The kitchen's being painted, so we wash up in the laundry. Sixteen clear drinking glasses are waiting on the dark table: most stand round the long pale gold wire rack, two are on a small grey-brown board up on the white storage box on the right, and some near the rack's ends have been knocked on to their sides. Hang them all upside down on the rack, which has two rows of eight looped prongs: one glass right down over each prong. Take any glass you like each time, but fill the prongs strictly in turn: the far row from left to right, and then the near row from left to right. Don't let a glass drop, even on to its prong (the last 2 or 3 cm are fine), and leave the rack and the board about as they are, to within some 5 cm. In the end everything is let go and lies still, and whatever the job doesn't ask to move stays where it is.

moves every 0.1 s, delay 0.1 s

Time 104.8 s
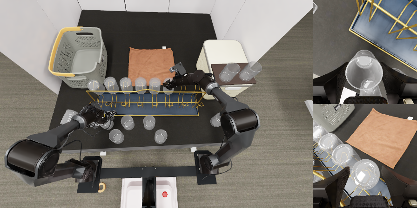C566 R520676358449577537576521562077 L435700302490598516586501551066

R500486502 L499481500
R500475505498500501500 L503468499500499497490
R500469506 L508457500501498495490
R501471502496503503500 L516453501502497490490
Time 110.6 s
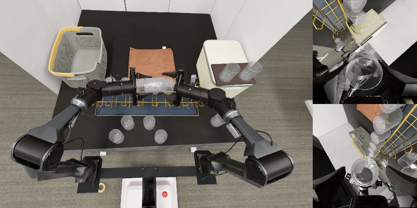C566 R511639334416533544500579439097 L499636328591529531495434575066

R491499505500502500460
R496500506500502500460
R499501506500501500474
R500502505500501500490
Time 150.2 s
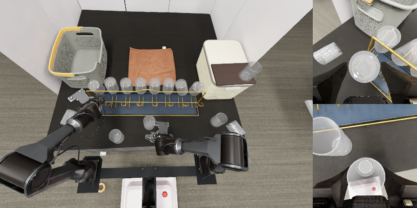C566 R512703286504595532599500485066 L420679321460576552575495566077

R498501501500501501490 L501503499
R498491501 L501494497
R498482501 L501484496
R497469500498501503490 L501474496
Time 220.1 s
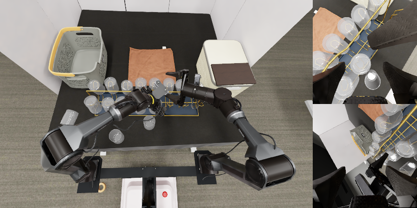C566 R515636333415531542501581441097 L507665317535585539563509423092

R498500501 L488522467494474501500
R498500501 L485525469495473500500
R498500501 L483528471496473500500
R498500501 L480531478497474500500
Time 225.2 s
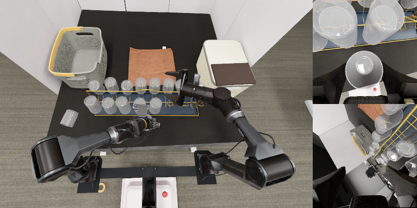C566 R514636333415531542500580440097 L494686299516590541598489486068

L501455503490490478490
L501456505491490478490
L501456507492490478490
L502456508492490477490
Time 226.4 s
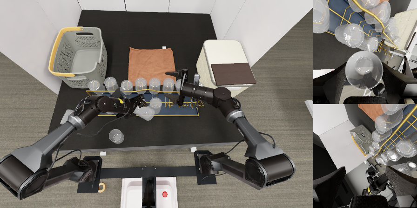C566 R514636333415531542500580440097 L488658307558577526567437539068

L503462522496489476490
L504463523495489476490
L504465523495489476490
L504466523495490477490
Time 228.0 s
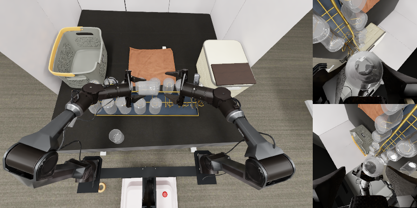C566 R514636333415531542500580440097 L492642328582541539503428569068

L506479502504500495490
L506480502504500495490
L506480501504500495490
L506480501504500495490
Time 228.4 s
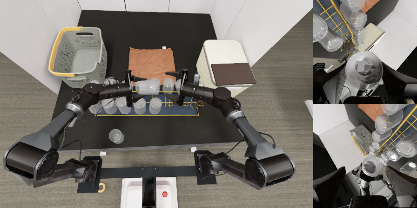C566 R514636333415531542500580440097 L493641328583540540501428569068

L504483501503500496490
L502488500502500498490
L501492499
L500495499
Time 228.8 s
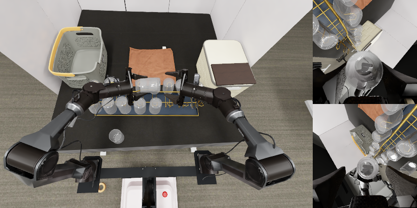C566 R514636333415531542500580440097 L494638329584536541499426568068

L500497499
hold
hold
hold
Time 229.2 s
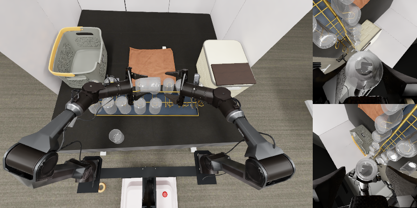C566 R514636333415531542500580440097 L494637329584536541499426567068

hold
R488502502
R476503503
R469504505500501500500
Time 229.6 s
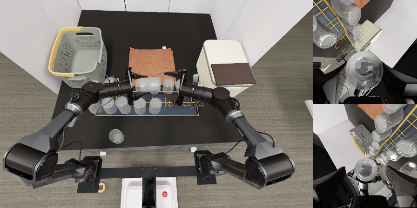C566 R512637333414532541501580440097 L494637329584536541499426567068

R468502506
R475500505
R481499503
R490498502500502501460
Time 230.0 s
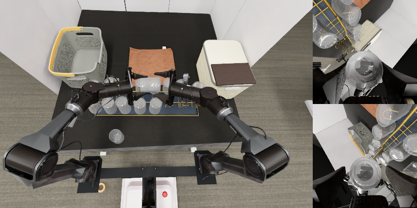C566 R502638334415532541502580440097 L494637329584536541499426567068

R495498502500501501460
R499498502500501501474
R500498501500501501491
R500498501500501501491
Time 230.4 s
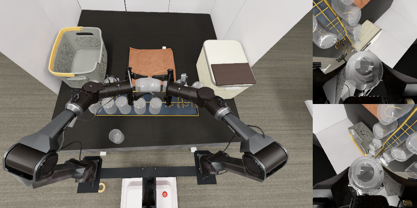C566 R500638334415532542501580441066 L494637329584536541499426567068

R500499501499501501491
L500500500500500500526
L500501500500500500526
R500498501 L500502500500500500516
R500495499 L500507500
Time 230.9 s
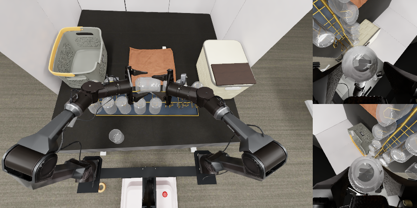C566 R501639335416533543501580440066 L494635329584534542498425566091

R499495498 L500508499
R499495498 L499508499
R499496499 L499507500
R510496499 L490506500
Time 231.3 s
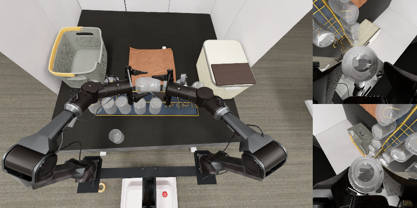C566 R500639334416533543500579439066 L494635329584534542498425566091

R519496499 L481504501
R528499498503498498490 L472506498499501502500
R534502496505496495490 L466506496500501504500
R530506494509492490490 L464512488499502510500
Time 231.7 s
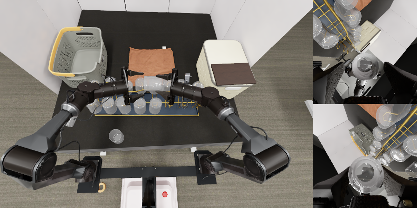C566 R506638335415532543499580440066 L489637328584536541498427568091

R525508492512490487490 L465518482498502516500
R515507493510492489490 L476515485498501513500
R511507493511491488490 L479519482496501515507
R510508493512490486490 L479523479496501519507
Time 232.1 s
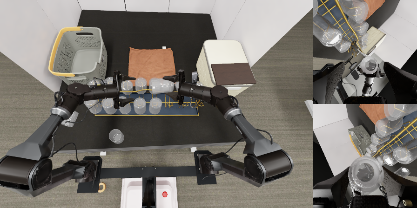C566 R513639334416536540511584448066 L480640324580546539508428568091

R509508494514488483490 L478528475495501522500
R508507495516487482490 L478530473495501524500
R508506496517487482490 L479531472495502524500
R507507496516487483490 L480530472495502524500
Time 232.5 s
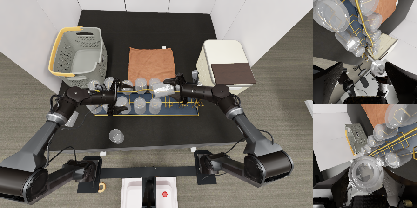C566 R515641331418545535532587464066 L474649315567566533527436572098

R507507496516487483490 L480530473495501524500
R506507497516487482490 L479530473495501524500
R506507497516487482490 L478530473495501524500
R506507497517487482490 L478530473496501525500
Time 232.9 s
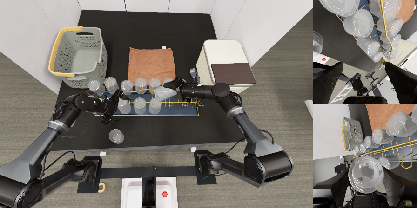C566 R516644329422553531551584484066 L469659305549583526546450574098

R505507497516487483490 L478529473496501525500
R505506497517487483490 L477529474497501524500
R505506498517487483490 L476528474497501524500
R505506498517486482490 L476528475497501524500
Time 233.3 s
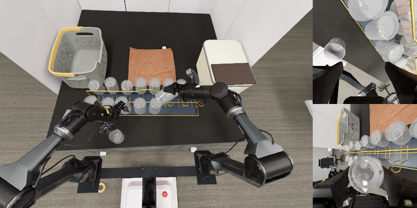C566 R517646327426561529564577502066 L464668297529594520558467574098

R506505500517487482490 L477527475498501525500
R507504501517488483490 L477526477498501524500
R506502502513491488490 L482519485499500517500
R506501504513492489490 L484517487499500515500
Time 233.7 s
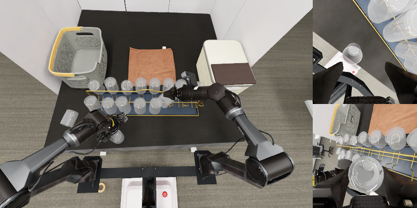C566 R517649324433569528574562524066 L459677287505599515567486573098

R505501504513492489490 L486515488499500514500
R505501504513492489490 L487514489499500513500
R506501505515491487490 L490509495500499509500
R506502505516489486490 L493505499501499505500
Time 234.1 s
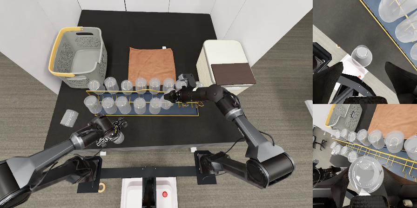C566 R518651323438573528577550539066 L455682282490599513569498572098

R507502505518488484490 L495503501501499503500
R507503505518487483490 L495503502
R507503505518487483490 L496502502
R507504505518487483490 L496502502
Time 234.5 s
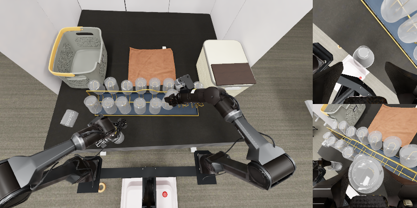C566 R519653322446578531577531557066 L455683281488599513569499572098

R507505504518487484490 L497502502
R507506504518487484490 L498501501
R506505505517488485490
R506504505515488486490
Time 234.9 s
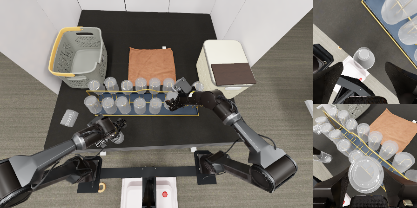C566 R521656321453581536570509571066 L454683282487598513569500573098

R504501506511492491490
R503500506508496495490
R502498506506499498490
R502498506505500498490
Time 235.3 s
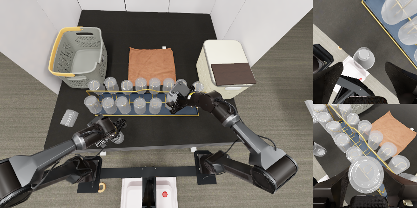C566 R522658320457582538564498577066 L454683282487598513569500573098

R502497506505500499490
R502497506505500499490
R502498505504500500490
R501499503
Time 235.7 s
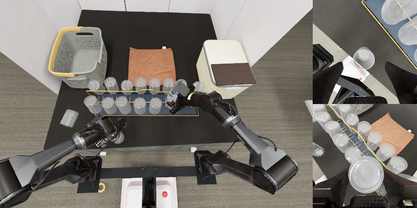C566 R522658321458581541564495577066 L454683282487598513569500573098

R501499502
hold
hold
R500514502 L499511500
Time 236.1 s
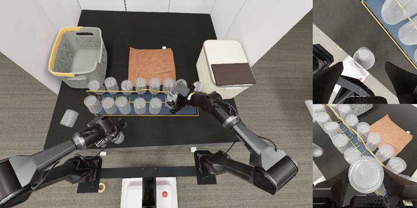C566 R522657322457580542563493577066 L454683282487598513569500573098

R499527504 L499523501
R499539506 L500531502
R498545507 L502533505
R498533506 L502523505
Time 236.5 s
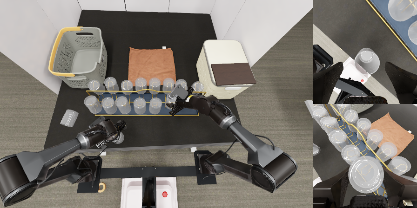C566 R522665322457580542562492578066 L452691280484598511569503572098

R499530505 L503520505
R500531505 L502519504
R500529505 L502518503
R500524503 L502514503
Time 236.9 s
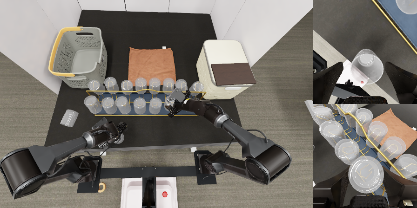C566 R521675324457580543562492578066 L453698281485598512570502572098

R500514502499501500514 L503508504501499498460
R501508501499501500512 L502503503501499499460
R501507500498501500507 L502501503501499499473
R501509497497501500500 L501500503501499499490
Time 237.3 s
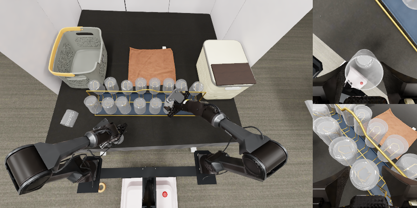C566 R521678325457578545563490577077 L453701281485598512569501572068

R501509496496500500500 L501500503501500499490
R501510495496500500500 L502500503501500499490
R501501494496500499500 L501491502
R501492493496500499500 L501482502
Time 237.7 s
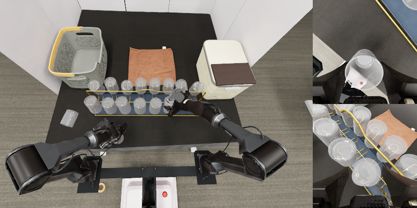C566 R521678326456578545563491577077 L453701281485598512569501572068

R500480493497500500500 L505470504500500497490
R500470494 L510461506500499493490
R499466495496503504500 L520458508500498488490
R499466496492507507500 L526458510499498484490
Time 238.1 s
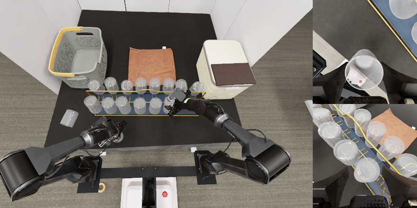C566 R521672324457579543564493577077 L454693283488598512568499573068

R499470496489510510521 L530460511499498481490
R501474498487512512521 L532462512499498479490
R501480499486512513510 L533463513499498478490
R500482499485513515500 L534464514500498478490
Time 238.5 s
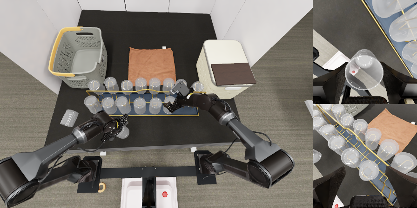C566 R521664324454580539570506571097 L461683286503599511565490576068

R499485499485513515500 L534463515501498477490
R499487500484513516500 L534463515501498477490
R499488501484512516500 L533462516502498477490
R498490501484512516500 L533461517502498477490
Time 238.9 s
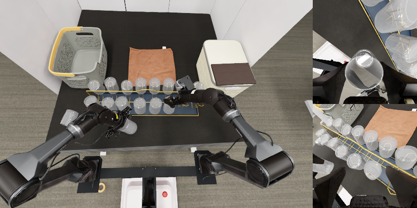C566 R522658325447578534577528557098 L470675291523597509558479579068

R498491501484512516500 L532461519502498477490
R498491502484512516500 L531461521503497476490
R499491502484511516500 L529461522503497476490
R499491502484511516500 L527461524504496476490
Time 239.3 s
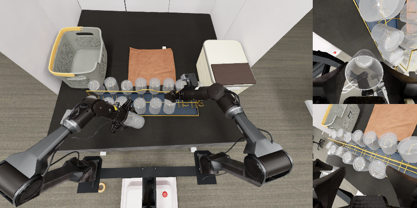C566 R522654327438573529578551537098 L479665297546588510547466581068

R499490502484511516500 L525460527504496477490
R498490502484511517500 L523460529505496477490
R499490503484510517500 L522459530505495476490
R499490503484510517500 L520459530505495476490
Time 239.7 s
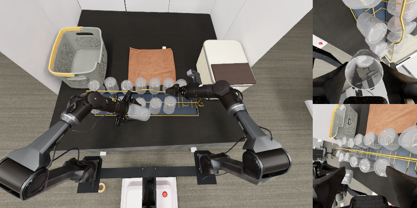C566 R523651329430566527571569516098 L484657304563577513534457584068

R499490502484510517500 L519459531505495476490
R498490502484510517500 L517458531506495476490
R499490502484510517500 L517458530506495476490
R499491502484510517500 L516458530506495476490
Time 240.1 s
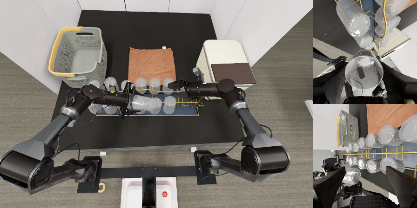C566 R524648332423558527559581495098 L489650313577561518519450585068

R499492502484510517500 L518459529506495477490
R499493501483509517500 L519459529507494477490
R498493501483509518500 L525463527507495480490
R498493501484509517500 L527466524506496483490
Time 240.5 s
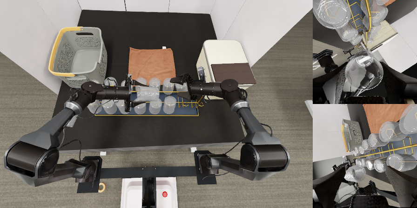C566 R525645334417548528542587475098 L493643322587543525502446584068

R498495500488506513500 L522471517506497487490
R497494500488506513500 L515474508505499491490
R496493501487507514500 L509476502505500493490
R493491501485508517500 L506477500505501494490
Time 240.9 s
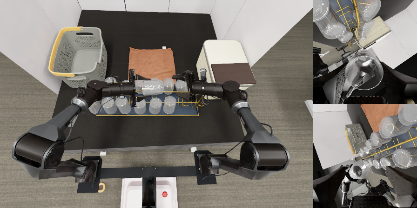C566 R525643335414540531527588460098 L498641328589535529494445584068

R491491501484509518500 L505478500505501495490
R489492500487507514500 L505478500505501495490
R488494500490504510500 L505478499504501495490
R487495498494502507500 L504481499504501496490
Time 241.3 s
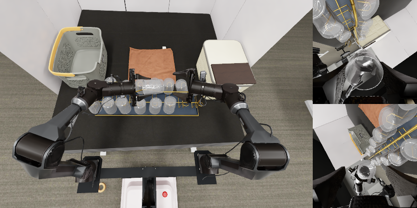C566 R524641337412532534509584446098 L498641328589534530494444583068

R488495497495502505500 L503486497503501497490
R489496498496502505500 L502491497
R489495498496501505500 L501494497
R490494497497501505500 L500497498
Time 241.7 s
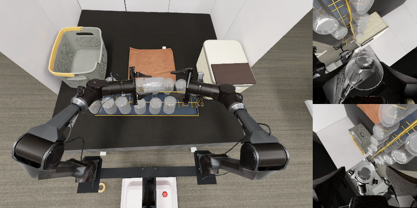C566 R521640337411530536503581441098 L499637329590531531492442581068

R492495496498500503500
R495497496
R497497496
R497497496
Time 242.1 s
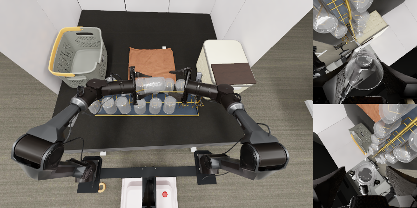C566 R519640337411528536501580439098 L499636328590530530492442581068

R497497496
R497497496
R498497497
R498498498
R499498498
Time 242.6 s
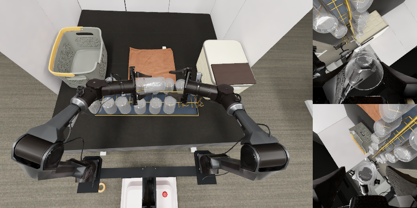C566 R519639337411528536500579439098 L499636328590530530492442581068

R499499498
hold
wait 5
R488500500
R475500499
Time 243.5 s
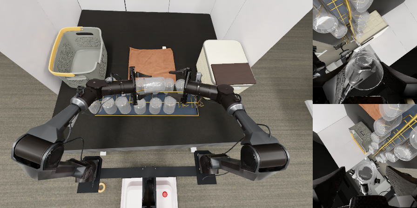C566 R519639336411527535500579439098 L499636328590530530492442581068

R468499499500501501500
R468499501
R475499503
R481500503
